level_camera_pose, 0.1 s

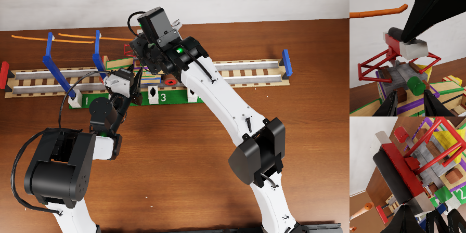R -98 678 469, -47 70 53, 49 71 -50, 0. L -115 733 441, 38 -3 92, 93 0 -38, 26. Camera 899, 0 93 37, 100 0 0
R475669367453570553549571450000 L471683360538497592593500462026

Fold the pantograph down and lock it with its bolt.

R477675367455574550551567446000 L472684361538497592593500462027
